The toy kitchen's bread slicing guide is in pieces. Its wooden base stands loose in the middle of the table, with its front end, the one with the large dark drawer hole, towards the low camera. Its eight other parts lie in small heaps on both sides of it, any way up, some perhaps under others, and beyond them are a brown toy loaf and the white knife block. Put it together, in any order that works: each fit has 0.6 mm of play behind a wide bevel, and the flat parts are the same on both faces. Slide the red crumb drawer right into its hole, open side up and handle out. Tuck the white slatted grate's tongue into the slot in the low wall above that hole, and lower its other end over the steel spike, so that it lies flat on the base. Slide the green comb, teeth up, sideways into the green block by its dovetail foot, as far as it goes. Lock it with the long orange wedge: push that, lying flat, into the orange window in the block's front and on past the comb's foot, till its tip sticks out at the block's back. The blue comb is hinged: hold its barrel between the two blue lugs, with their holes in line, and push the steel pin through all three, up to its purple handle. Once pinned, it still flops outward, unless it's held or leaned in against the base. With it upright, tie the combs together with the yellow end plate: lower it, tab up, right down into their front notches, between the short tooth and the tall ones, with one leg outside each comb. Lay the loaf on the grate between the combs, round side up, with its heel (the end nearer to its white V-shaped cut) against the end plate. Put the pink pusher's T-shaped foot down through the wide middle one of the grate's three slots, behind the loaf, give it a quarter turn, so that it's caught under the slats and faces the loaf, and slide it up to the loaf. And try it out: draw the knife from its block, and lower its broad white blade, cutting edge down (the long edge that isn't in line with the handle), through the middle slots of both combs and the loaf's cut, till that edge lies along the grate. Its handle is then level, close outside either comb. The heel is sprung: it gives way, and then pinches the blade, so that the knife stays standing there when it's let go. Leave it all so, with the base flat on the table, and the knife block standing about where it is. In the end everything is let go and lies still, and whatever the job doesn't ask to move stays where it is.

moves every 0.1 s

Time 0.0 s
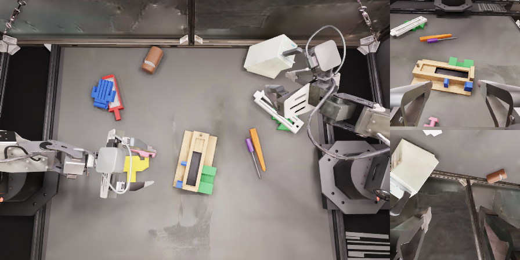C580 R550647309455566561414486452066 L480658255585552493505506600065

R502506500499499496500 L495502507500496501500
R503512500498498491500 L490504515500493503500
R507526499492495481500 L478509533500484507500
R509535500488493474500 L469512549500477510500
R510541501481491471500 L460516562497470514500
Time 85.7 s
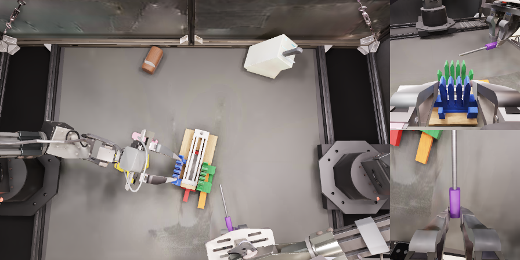C580 R524676216498600501598502519013 L494666254592533477525499597043

R470495463500503499490 L499507500500499497490
R461503461501506498490 L497510500
R457507464501508497490 L496513499
R452511477501512496490 L497514498
R450513489501514496490 L498514497
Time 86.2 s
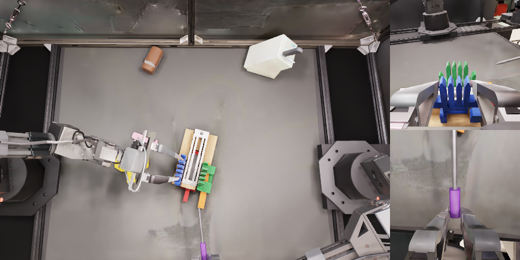C580 R506675201500600501600500508013 L496667254593528478524497597044

R449517505501517497490 L498515497499500503490
R448519519501520497490 L499516498499500503490
R451524527500520498490 L497516499499500504490
R457527529500518499490 L496516500499500505490
R470529526500513500490 L494516500499500505490
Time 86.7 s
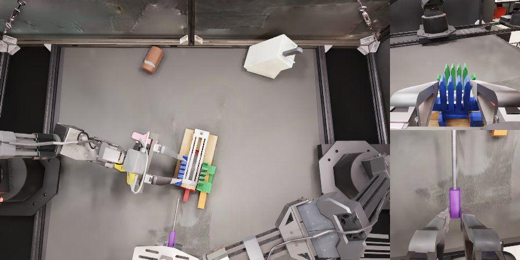C580 R485684209503600501598497481013 L497667253594526477525497597044

R481529524500509500490 L493516501499499505490
R492522515500505500490 L493516501499499506490
R496516510 L493516501499499506490
R500510505 L493515500499499506490
R503509504 L492516501499499506490
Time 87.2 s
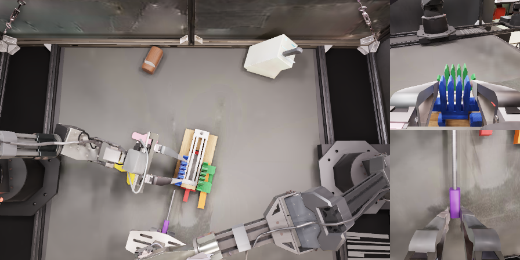C580 R481690213502600501597498476013 L497667253594526477525497597044

R503507503 L492516501499499506490
R503505503 L493515501500499505490
R503505503 L493515501500499505490
R503505503 L492515501499500506490
R502504503 L492516501499500506490
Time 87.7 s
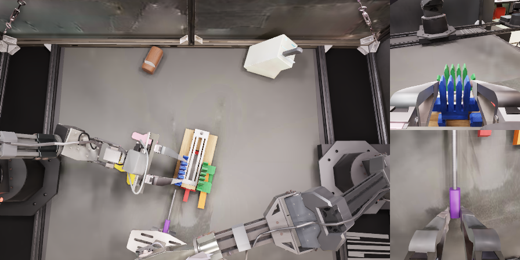C580 R482691214503600501597498476013 L498668253594526477525496597044

R501503501 L492515501499499506490
R501502501 L492515501498499506490
L492515501499499506490
L492515502499499506490
L492515501499499506490
R500502501 L494513501499499505490
R500501502 L495509501499499504490
R501501504 L497504501499500502490
R501500505 L499498500500500499490
